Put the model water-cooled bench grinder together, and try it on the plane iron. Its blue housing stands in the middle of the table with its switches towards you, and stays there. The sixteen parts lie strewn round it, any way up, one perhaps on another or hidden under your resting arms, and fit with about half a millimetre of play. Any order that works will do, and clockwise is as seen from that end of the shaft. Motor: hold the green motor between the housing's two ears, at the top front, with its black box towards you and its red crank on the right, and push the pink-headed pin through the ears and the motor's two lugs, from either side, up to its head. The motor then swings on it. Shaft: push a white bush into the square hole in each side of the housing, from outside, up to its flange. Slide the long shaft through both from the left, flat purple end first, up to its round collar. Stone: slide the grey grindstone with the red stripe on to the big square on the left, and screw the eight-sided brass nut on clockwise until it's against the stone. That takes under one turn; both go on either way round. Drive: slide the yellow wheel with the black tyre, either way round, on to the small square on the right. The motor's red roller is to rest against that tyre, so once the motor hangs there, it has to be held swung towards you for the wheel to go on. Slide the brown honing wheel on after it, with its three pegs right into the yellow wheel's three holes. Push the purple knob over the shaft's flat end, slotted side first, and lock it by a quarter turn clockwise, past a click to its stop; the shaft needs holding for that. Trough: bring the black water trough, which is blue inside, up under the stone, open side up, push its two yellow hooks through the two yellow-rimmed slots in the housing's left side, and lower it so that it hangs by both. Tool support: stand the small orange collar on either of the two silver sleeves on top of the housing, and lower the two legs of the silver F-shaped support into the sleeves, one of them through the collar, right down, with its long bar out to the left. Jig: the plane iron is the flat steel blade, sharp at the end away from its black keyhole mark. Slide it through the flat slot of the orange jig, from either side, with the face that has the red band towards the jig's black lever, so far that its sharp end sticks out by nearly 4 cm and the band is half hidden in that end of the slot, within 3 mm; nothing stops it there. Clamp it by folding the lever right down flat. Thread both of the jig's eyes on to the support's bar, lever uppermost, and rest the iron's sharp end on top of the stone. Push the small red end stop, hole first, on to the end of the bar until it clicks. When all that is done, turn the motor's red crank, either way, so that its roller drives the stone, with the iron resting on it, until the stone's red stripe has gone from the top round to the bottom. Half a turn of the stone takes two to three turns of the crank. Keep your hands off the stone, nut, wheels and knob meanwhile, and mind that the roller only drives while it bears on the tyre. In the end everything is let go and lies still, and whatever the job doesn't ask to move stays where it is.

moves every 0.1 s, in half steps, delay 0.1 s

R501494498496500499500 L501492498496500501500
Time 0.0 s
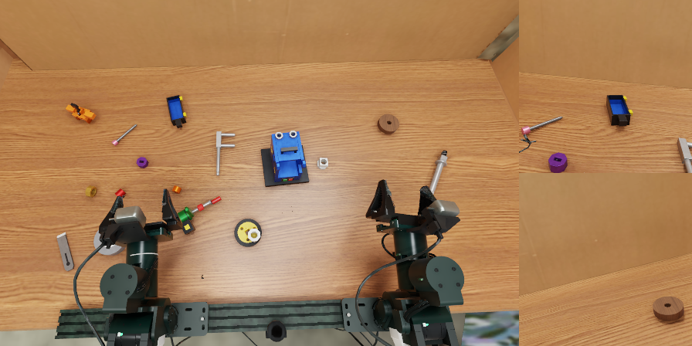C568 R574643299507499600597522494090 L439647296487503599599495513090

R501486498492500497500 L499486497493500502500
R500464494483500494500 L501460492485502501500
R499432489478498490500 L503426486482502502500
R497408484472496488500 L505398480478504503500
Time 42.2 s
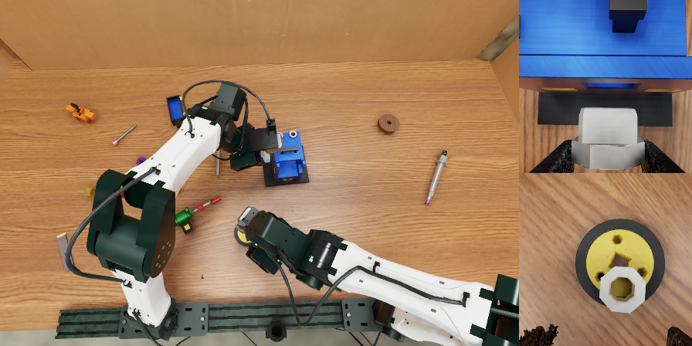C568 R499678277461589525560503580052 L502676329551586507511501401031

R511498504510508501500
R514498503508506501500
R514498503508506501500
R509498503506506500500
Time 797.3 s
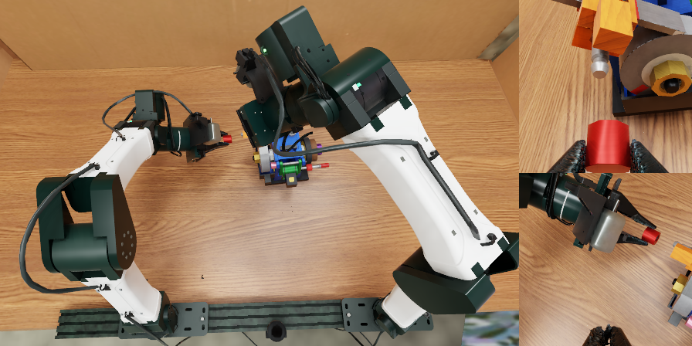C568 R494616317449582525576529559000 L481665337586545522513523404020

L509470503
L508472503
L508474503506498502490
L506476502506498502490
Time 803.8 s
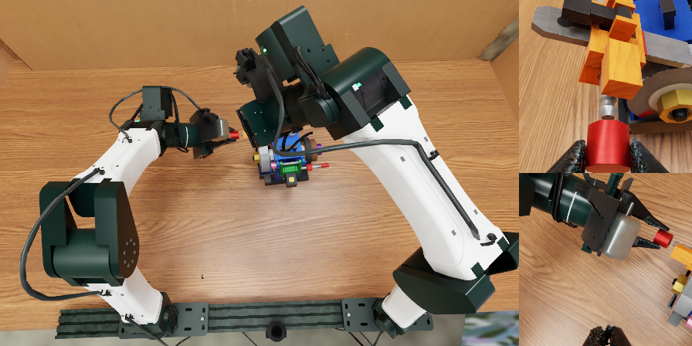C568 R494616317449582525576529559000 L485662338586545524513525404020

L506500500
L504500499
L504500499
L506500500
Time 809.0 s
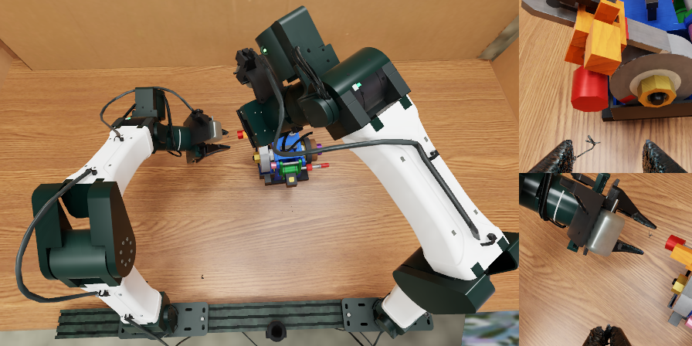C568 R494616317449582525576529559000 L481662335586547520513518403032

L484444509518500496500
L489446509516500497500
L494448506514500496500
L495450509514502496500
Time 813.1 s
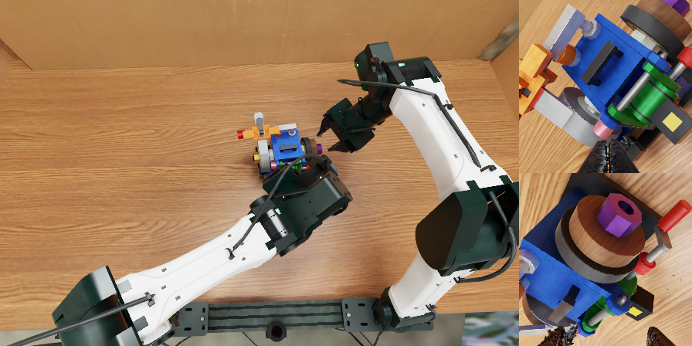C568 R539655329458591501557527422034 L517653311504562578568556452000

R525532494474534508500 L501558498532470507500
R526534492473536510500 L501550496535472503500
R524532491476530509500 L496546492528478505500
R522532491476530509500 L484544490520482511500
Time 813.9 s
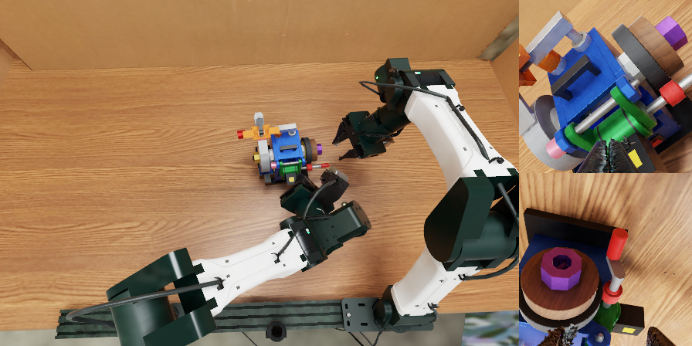C568 R548662327455589497530512405034 L524661311495546589577558474000

R508520494485518507500 L482530492507492515500
R509520492485518507500 L482528492506492515500
R511520493485518507500 L482530492506494515500
R507518492485516506500 L482528492506494515500
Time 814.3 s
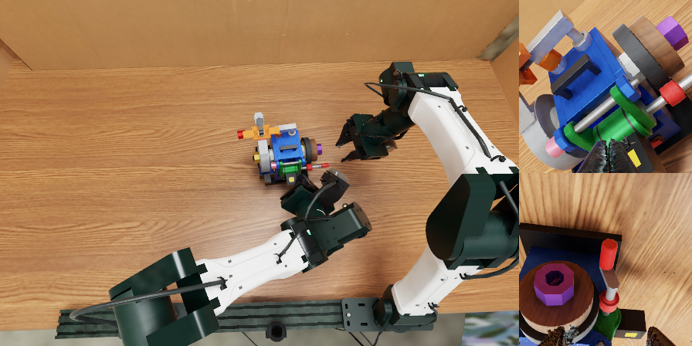C568 R550664326454589496522507403034 L524661311494545589577558476000

R506518494487514506500 L483524494504494514500
R506516494487514506500 L488512498504496508500
R506516494489512507500 L492502499
R503514497491510508500 L496500499
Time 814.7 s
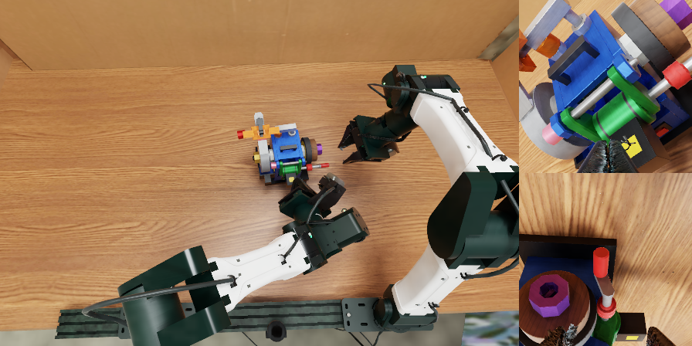C568 R551665326453588495516503401034 L522665310490543590574563478000

R499512496492506506500
R499510497494504506500
R499510497494504504500
R499510497494504504500
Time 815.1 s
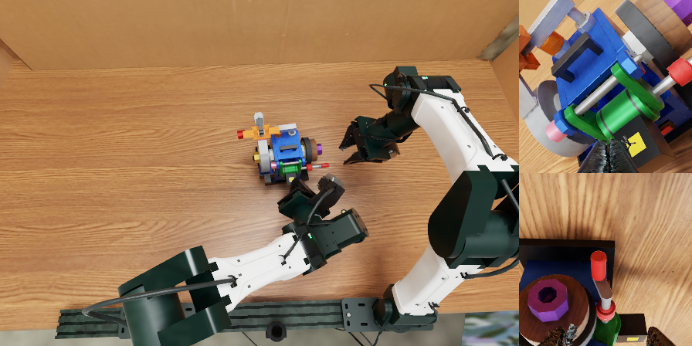C568 R552666325453588494515502401034 L521665310489542590574564479000

R499508497496504505500
R499506497
hold
hold
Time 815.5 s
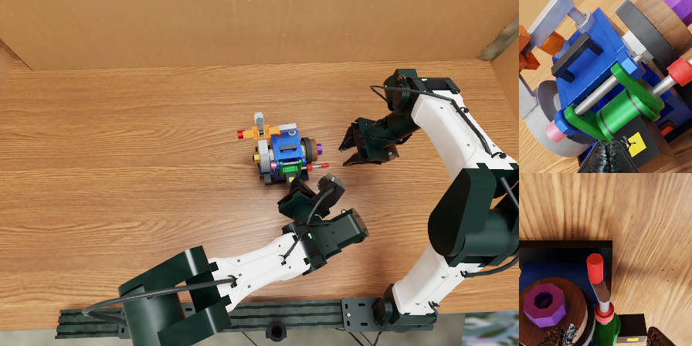C568 R552667325451587493513500401034 L521665310489542590574564479000

hold
hold
hold
L497510508
L495522513500498500500
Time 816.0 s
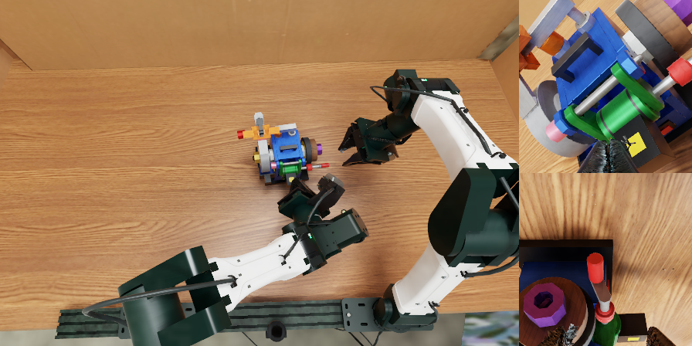C568 R552667325450586494513500401034 L521665310489542590574564479000

L490534516
L487544514497500508500
L485536514496498507500
L486526510496498507500
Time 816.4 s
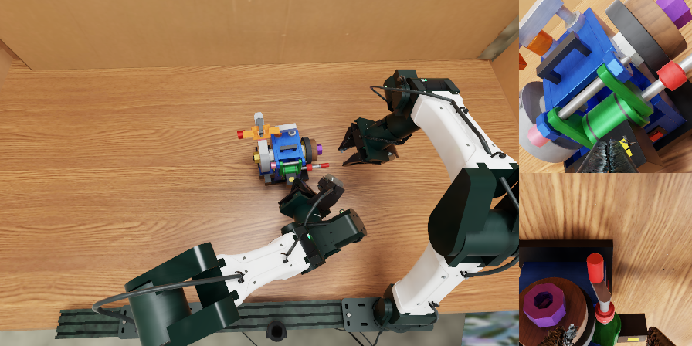C568 R552667325450586494513500401034 L522668311490541591576562480000

L490520509
L490518509
L490518511
L490520509496500505500
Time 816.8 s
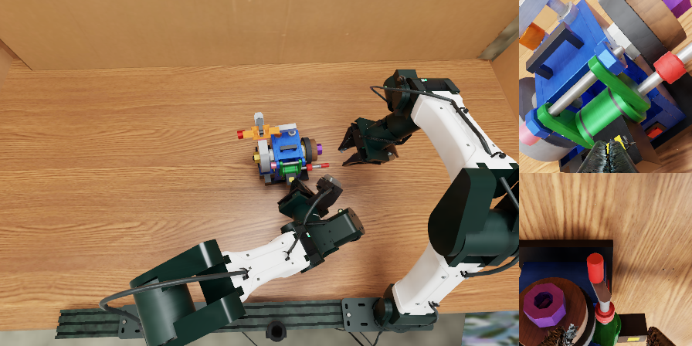C568 R552667325450586494513500401034 L522670312490542590575563480000

L490526505494502506500
L490528503494502506500
L489530502492502506500
L490524503494502506500
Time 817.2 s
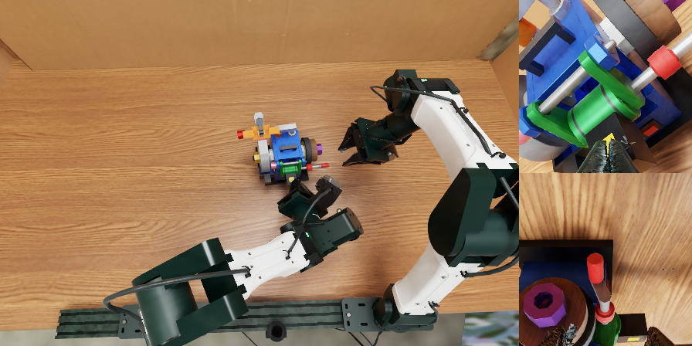C568 R552667325450586494513500401034 L522672312490543590575563478000

L490518505494500504500
L490516505
L490514505
L490514505
L490514505
L490514505
L492514506
L492514506
L492514506
L492512504
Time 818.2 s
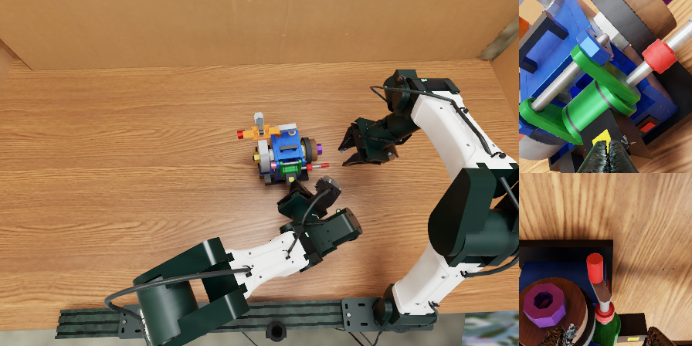C568 R552667325450586494513500401034 L522673312490544589574563477000

L495514502
L499514496
L499514496
L499512497
L499512497
L499512497
L499512497
L499512497
L497512497
L499512497
L499512497
R493514502 L499512497
R485528506 L499512497
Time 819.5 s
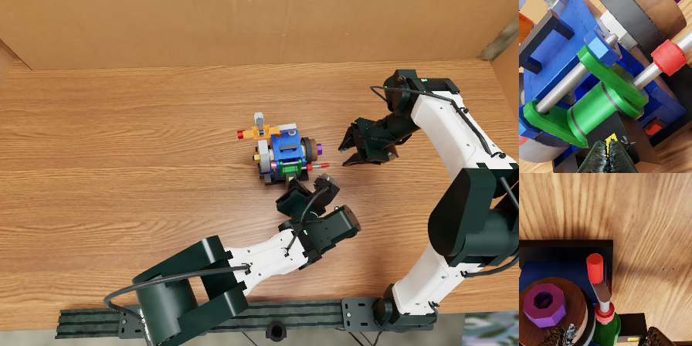C568 R552667325450587494513500401034 L521673313489544589574563478000

R480538504 L499512497
R478542501 L499512497
R475548498492498499500 L499512497
R477550499492500499500 L499512497
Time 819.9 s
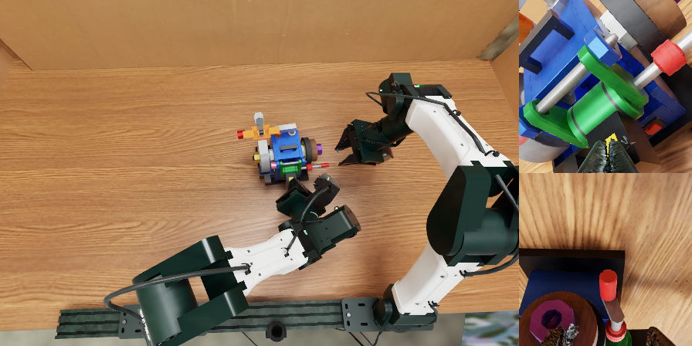C568 R551671327450587497512503401034 L521673313489544589574563478000

R482538498494500500500 L499512497
R483530494494500500500 L497512497
R483528494 L499512497
R481530494 L499512497
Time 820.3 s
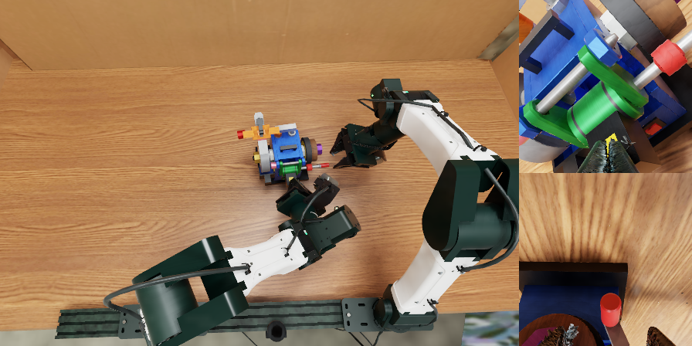C568 R548677327450587496512502401034 L521673313489544589574563478000

R480530491494500500500 L499512497
R482526492494500500500 L499512497
R483524494494500500500 L497512497
R483524494494500500500 L499512497
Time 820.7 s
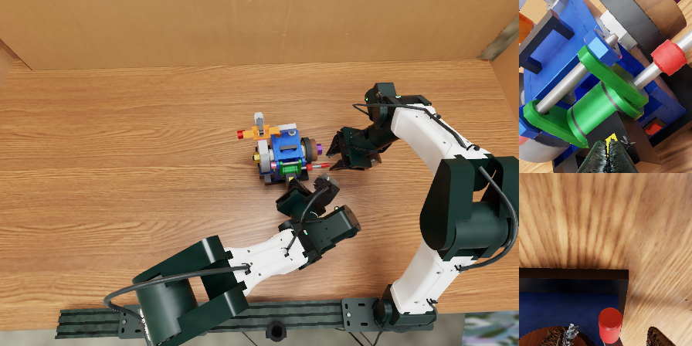C568 R547680327451587496512502401034 L521673313489544589574563478000

R483526494494498500500 L499512497
R486522493494498500500 L499512497
R489516494 L499512497
R491512495 L497512497
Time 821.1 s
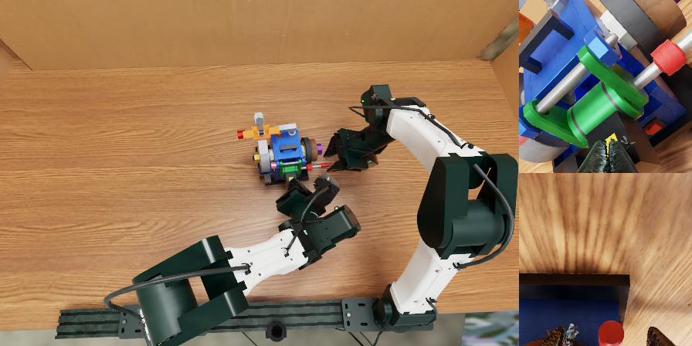C568 R545682327451587495512502401034 L521673313489544589574563478000

R491512495 L497512497
R491512495 L499512497
R491510495 L499512497
R493508496 L499512497
R496504499 L499512497
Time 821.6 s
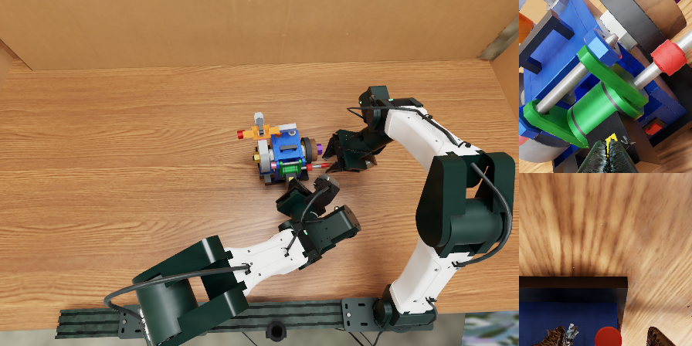C568 R545683326451587494513500401034 L521673313489544589574563478000

L499512497
L499512497
L499512497
L499512497
L499512497
R500498500500500500495 L499512497
R500498500500500500495 L499512497
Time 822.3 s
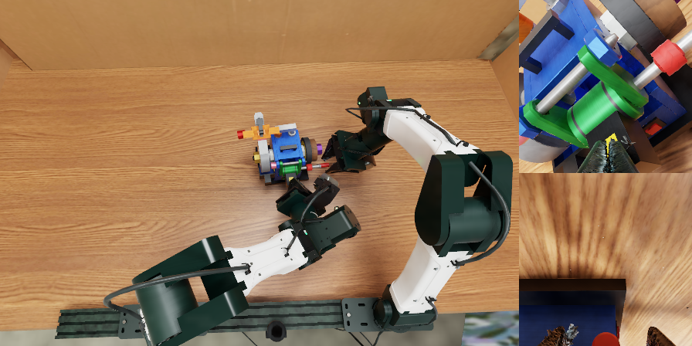C568 R545683326451587493513499401033 L521673313489544589574563478000

R499498502500500500490 L499512497
R499498502502500501490 L499512497
R499498502502500501490 L499512497
R500498500500500500490 L499512497
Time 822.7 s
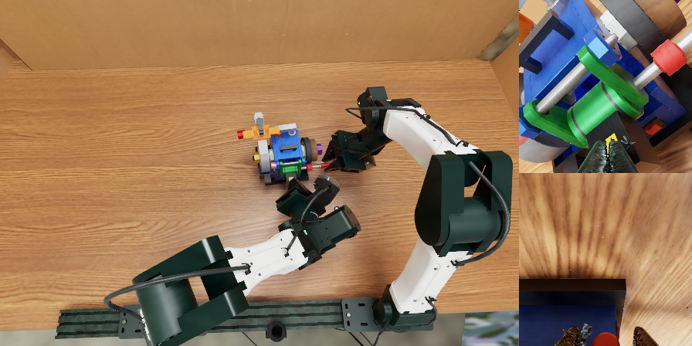C568 R545683326451587493513499401019 L521673313489544589574563478000

R500498500500500500491 L499512497
R499498502500500500493 L499512497
R499498502502500501494 L499512497
R499500502502500501495 L499512497
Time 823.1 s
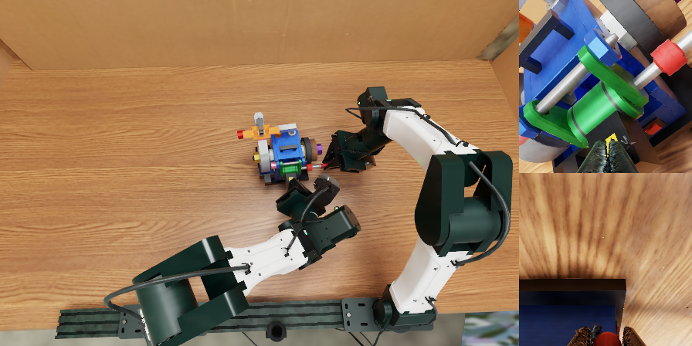C568 R545683326451587493513499401011 L521673313489544589574563478000

R500500500500500500495 L499512497
R500498500500500500505 L499512497
L499512497
L497512497
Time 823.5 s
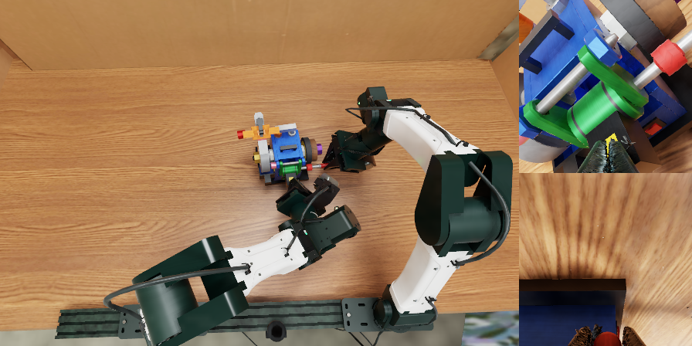C568 R545683326451587493512499401011 L521673313489544589574563478000

L497512497
L499512497
L499512497
L499512497
L499512497
L499512497
L499512497
L499512497
L499512497
L499512497
R503502497 L499512497
R508504490502502501500 L499512497
R508504484 L499512497
R508502477 L499512497
R507496473 L499512497
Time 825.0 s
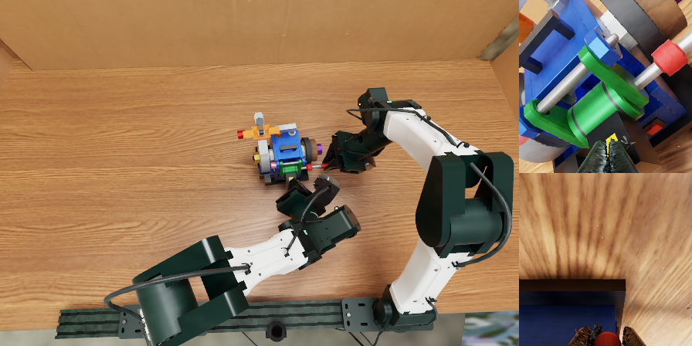C568 R545683326450587494512500401011 L521673313489544589574563478000

R506488470 L499512497
R507480475 L499512497
R505476479 L499512497
R503470484 L499512497
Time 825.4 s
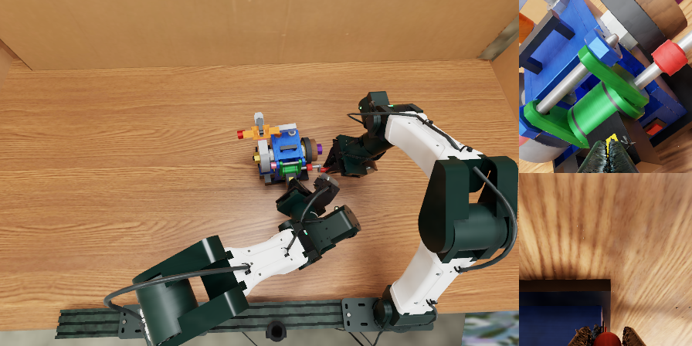C568 R545683323451587493512499401011 L521673313489544589574563478000

R503462486 L499512497
R503458492 L499512497
R501456503506500502500 L499512497
R498456512508500503500 L499512496
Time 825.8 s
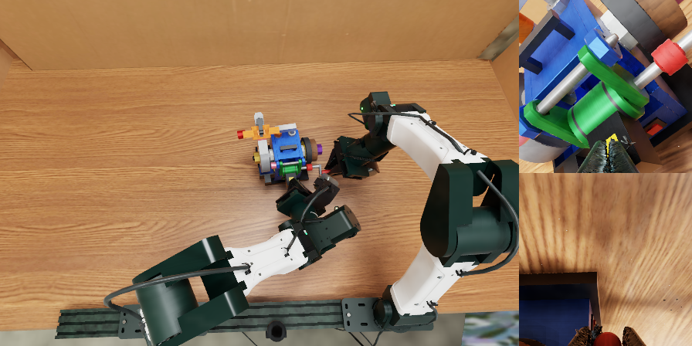C568 R545681321451587491512496401011 L521673313489544589574564478000

R495456520509498503500 L499512496
R495458528509498503500 L499512497
R494460536512498502500 L499512497
R495470540512500502500 L499512496
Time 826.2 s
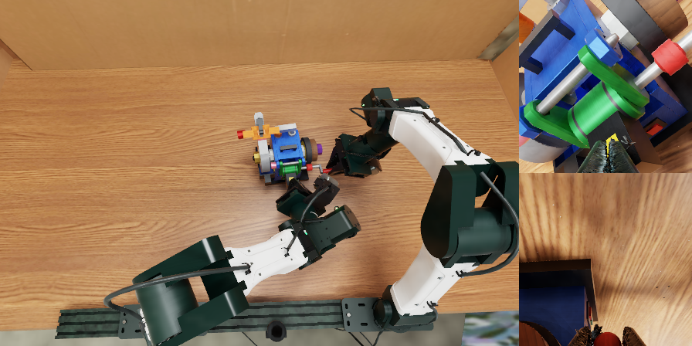C568 R545678320452587489512494401011 L521673313489543589574564478000

R496482543512500502500 L499510496
R495496539508500503500 L499512496
R495504532 L499512496
R497510528 L499512496
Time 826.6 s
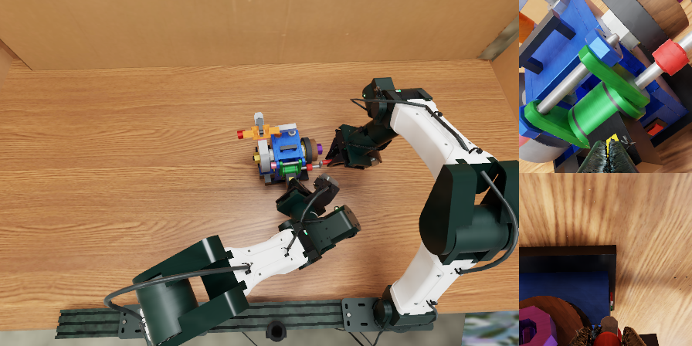C568 R545674325451587493512498401011 L521673313489543589574564478000

R498514525 L499512496
R497520520 L499512496
R498524518 L499512496
R500528513 L499512496
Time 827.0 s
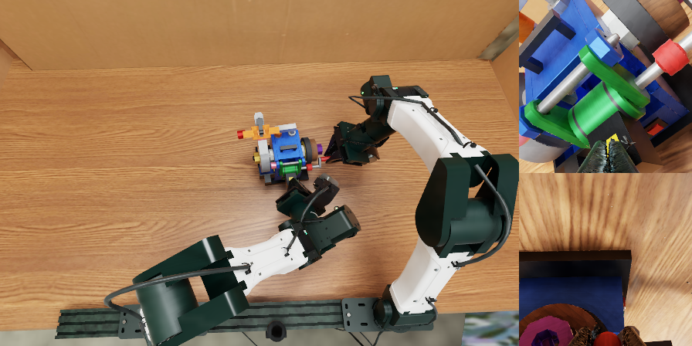C568 R544676328451587493512499401011 L521673313489543589574564478000

R499530508 L499510496
R499532502 L499512496
R501534496 L499512496
R503532491 L499510496
